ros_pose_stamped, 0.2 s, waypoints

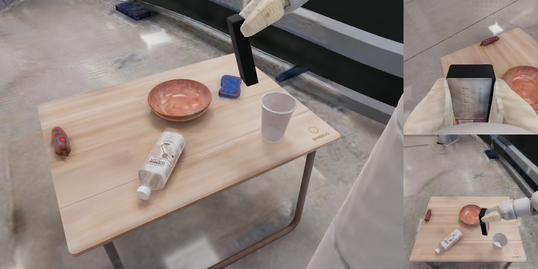R 489 -80 340, 17 82 -55, 92 -33 -21, 64. Camera -61 335 633, 65 -37 -67, -49 -87 0
pose: {position: {x: 0.4886, y: -0.0797, z: 0.3402}, orientation: {x: -0.750, y: -0.463, z: -0.324, w: 0.343}}
gripper: {position: 0.0641}

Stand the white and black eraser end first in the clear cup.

pose: {position: {x: 0.4687, y: -0.1368, z: 0.3266}, orientation: {x: -0.699, y: -0.495, z: -0.366, w: 0.364}}
gripper: {position: 0.0453}
